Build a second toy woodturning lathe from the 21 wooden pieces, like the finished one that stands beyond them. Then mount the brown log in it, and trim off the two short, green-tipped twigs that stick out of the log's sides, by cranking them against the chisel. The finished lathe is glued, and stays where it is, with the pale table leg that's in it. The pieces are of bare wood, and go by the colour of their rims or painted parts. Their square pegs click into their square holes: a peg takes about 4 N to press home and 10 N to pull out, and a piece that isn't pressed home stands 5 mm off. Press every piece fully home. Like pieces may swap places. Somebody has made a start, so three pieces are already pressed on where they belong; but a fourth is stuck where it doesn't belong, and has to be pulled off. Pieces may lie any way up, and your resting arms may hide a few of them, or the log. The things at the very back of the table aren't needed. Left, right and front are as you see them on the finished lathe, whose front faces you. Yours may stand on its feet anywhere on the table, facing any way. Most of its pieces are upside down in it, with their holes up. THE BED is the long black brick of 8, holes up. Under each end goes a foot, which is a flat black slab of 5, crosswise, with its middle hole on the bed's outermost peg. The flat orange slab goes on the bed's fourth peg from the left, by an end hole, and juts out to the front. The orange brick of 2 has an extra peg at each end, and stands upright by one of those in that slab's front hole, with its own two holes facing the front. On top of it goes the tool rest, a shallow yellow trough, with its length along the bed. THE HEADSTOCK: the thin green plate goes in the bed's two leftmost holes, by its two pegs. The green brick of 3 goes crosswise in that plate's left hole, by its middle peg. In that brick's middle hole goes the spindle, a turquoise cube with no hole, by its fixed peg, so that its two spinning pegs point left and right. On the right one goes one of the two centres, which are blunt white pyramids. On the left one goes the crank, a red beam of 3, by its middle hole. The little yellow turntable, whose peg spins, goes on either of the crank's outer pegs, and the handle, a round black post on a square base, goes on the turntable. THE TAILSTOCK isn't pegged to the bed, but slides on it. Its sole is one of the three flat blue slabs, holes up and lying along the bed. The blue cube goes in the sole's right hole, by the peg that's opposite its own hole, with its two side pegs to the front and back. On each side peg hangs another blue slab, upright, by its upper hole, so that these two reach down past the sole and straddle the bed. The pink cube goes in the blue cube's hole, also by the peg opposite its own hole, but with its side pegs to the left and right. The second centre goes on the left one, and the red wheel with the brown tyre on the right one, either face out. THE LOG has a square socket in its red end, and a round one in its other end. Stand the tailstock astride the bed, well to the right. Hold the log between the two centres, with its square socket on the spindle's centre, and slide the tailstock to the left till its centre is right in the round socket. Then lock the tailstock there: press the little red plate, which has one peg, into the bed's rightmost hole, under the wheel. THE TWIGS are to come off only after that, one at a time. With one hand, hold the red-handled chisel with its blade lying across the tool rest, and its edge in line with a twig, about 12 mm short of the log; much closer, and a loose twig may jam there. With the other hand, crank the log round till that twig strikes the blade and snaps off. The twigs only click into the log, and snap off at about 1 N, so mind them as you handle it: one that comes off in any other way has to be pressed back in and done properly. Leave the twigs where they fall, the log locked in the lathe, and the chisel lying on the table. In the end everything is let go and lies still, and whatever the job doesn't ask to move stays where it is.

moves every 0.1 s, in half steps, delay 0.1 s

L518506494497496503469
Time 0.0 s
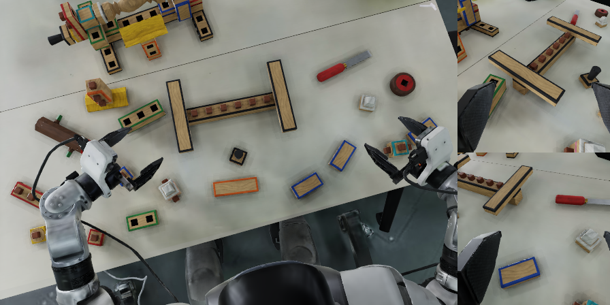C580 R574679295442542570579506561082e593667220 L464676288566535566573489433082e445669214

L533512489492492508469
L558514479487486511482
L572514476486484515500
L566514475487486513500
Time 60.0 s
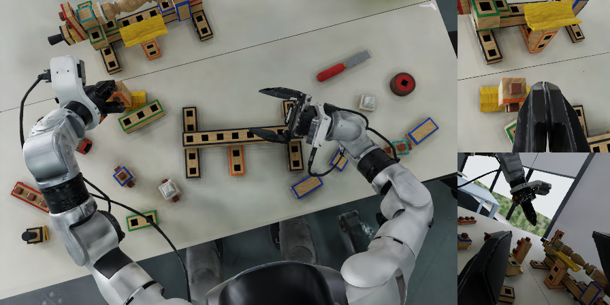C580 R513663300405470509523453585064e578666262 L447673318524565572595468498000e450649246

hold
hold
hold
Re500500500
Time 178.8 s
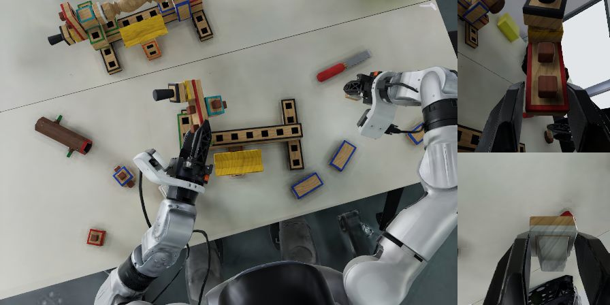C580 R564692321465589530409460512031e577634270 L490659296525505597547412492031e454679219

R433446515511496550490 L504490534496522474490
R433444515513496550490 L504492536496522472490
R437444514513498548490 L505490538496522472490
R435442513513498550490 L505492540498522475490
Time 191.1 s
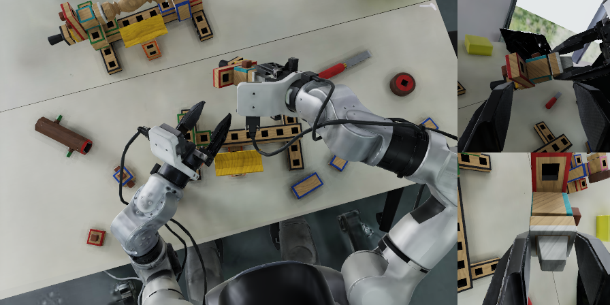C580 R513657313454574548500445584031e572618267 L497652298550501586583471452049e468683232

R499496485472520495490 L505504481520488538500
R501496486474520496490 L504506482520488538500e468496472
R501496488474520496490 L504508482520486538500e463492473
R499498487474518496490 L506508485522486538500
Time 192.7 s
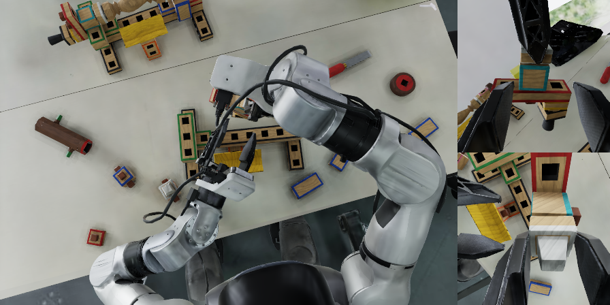C580 R511656301474595514529494596031e552611268 L508658293538498592582547467049e453674231

R506500508499506496490 L489502520505492505500e496488509
R509500513503506497490 L487500513504492501500
R508500510 L485500511500494498500
R506500510 L485496511502494500500
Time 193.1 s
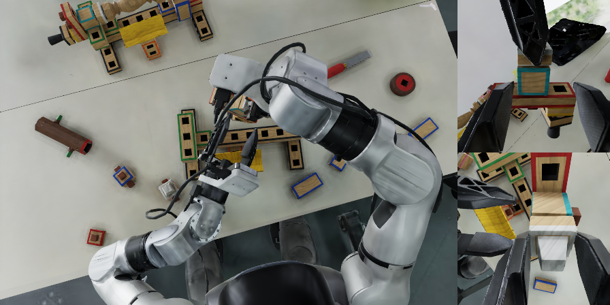C580 R511656301475596512530496595031e551610268 L509659294538497593581549468049e453673232

R506500510 L486496509502494500500
R504500509 L484496508502492500500
R504500507 L486496507502494500500
R503502505 L490500506
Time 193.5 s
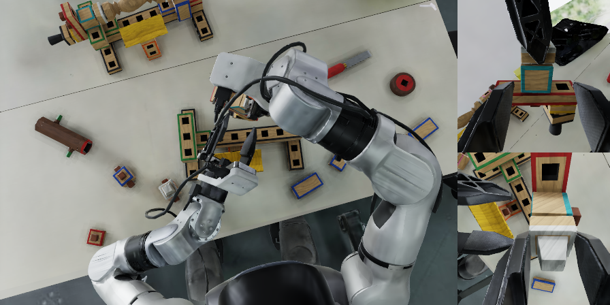C580 R512656302475596514531494595031e551610268 L508658295537497593581549470049e453673232

L495500503
hold
hold
hold
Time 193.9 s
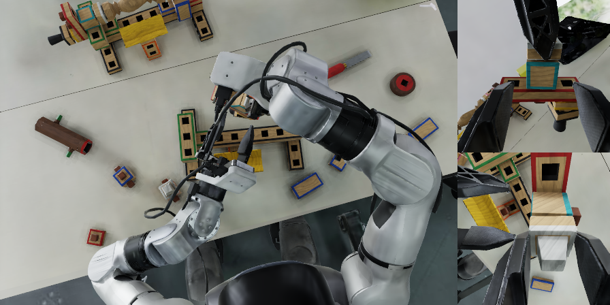C580 R512656302476596514531494595031e551610268 L507658296535497594582550471049e453673232

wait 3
L502498507502500500500
L505498515
L507498522503498503500
L509498523
L509500523
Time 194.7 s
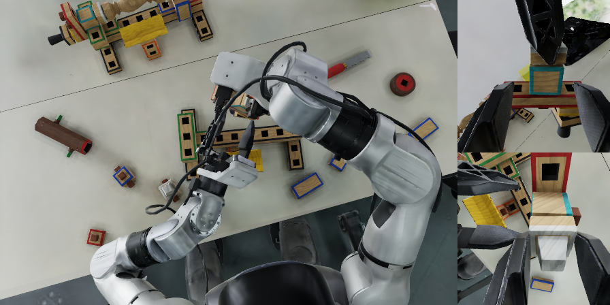C580 R512656302476596514531494595031e551611268 L507658298534496594582551472049e454673234

L509500523
L506500516
L507498514
L507498514
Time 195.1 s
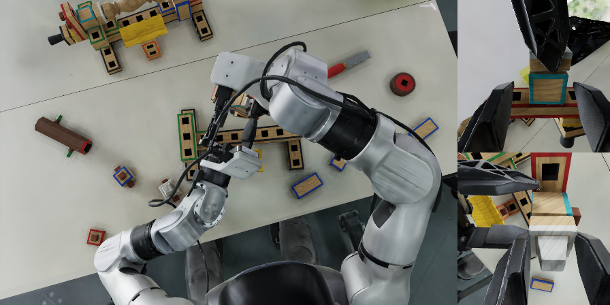C580 R512656302476596514531494595031e551611268 L508658302534496594581551473049e455672237

L508498516
L508498516
L509496514
L507496512
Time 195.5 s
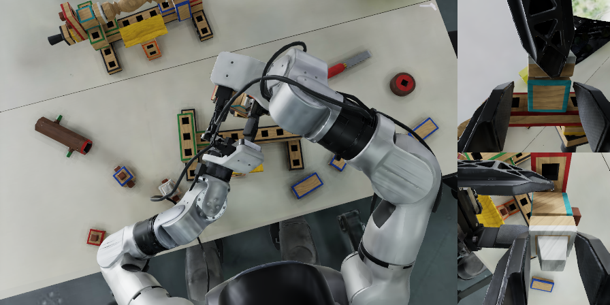C580 R512656302476596514531494595031e551611268 L509658304534496594581551473049e456672238

L506498510
L505498505502500500460
L503496503502500500460
L504494501502500500464
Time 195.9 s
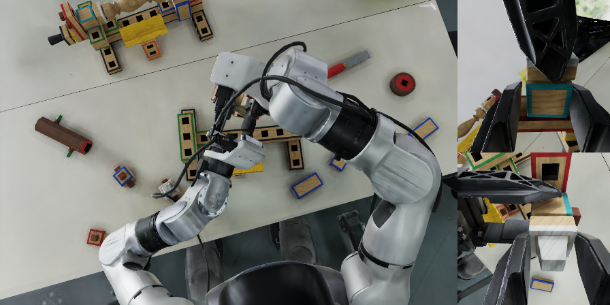C580 R512656302476596514531494595031e551611268 L510659305534497594581552473031e457672239

L504494501502500500470
L504494501502500499470
L502494500502500499470
L502494500
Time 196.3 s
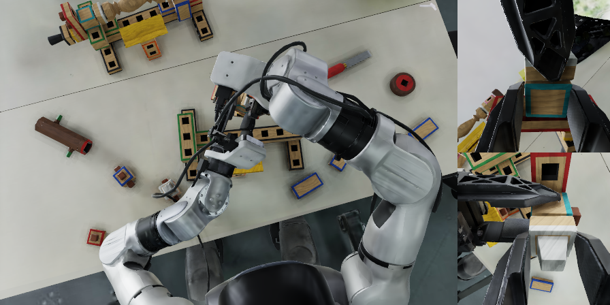C580 R512656303476596515531493595031e551611268 L510659306533497594581552473031e457672239

L502494500
L502496500
L500496500
L500496500
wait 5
R499500498498498500521
R499500498498498500521
R500500500500500500516
R502498507 L498510500
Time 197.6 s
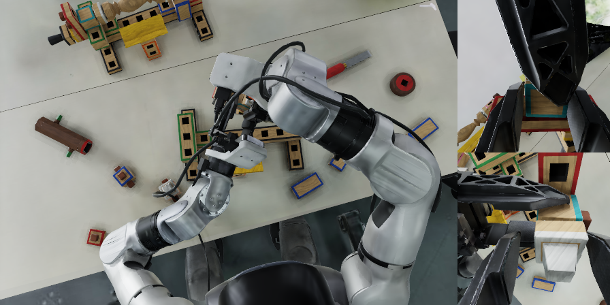C580 R512656302476596513530495595050e551611268 L510657306534494594582551474031e457672240

R501498504 L498510500
L500508500
L500506500
R502490499 L494502499490502506490
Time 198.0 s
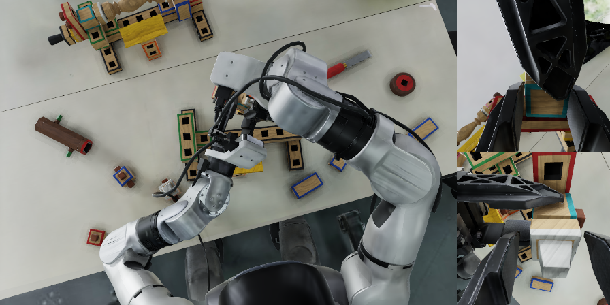C580 R512656303476596514531494595050e551610268 L510657306533495594581552474031e457671240

R506482499 L490496498483504510490
R511464498 L481490495475508517490
R517452498 L473488493468510521490
R534458502505510497500 L467492492463510524490
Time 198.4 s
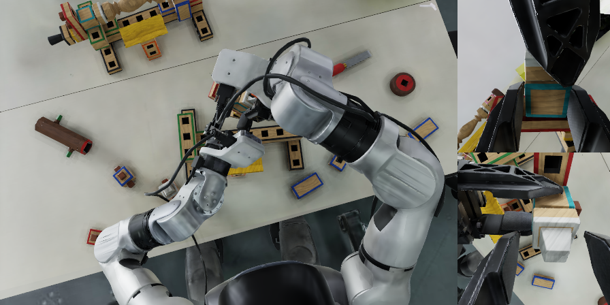C580 R513650301475596514531495595050e552608266 L507656305537510592575555464031e455666242

R554472507503518497500 L467496490461510526490
R566490510500524498500 L464502489461510526490
R565502512500524498500 L461504491461508526490
R542506506501516496500 L461508493461508524490
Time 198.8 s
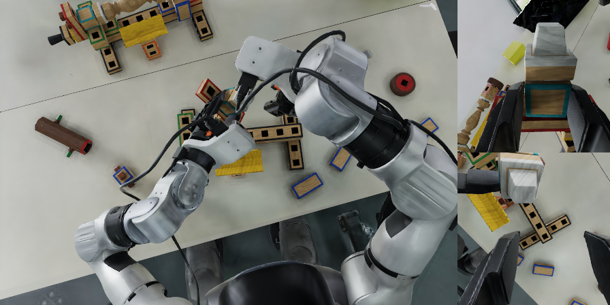C580 R523646303476595518543493590050e556606264 L502654303540535585562558447031e451654245

R516506500499506496500e502490490 L465508494462508522490
R503506497e494488490 L465512494462506520490
R500506498 L467514492462506520490e489426487
R502506500 L465514494464506520490e493428486
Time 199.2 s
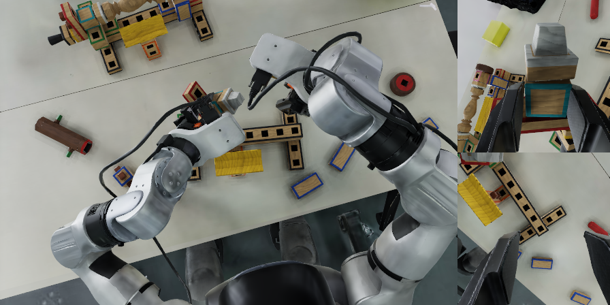C580 R525647303478596519545493589050e558605263 L497654301538557573550554432031e448641245

L465514494464506520490
L466518494464508520490
L460514497466504523490
L458516496466504523490
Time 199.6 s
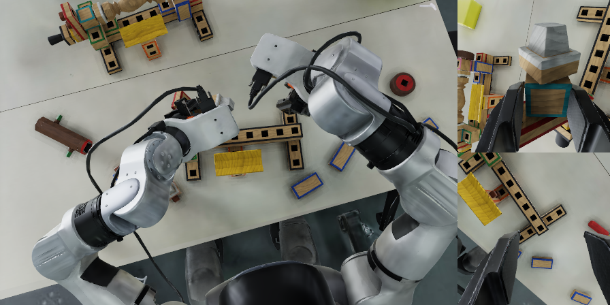C580 R525647303479596519545493589050e557605263 L493656298534575556537544418031e449631244

L456516496465504525490
L456520496465506525490
Re496490491 L458520496465506525490
Re496490491 L458524496465506525490
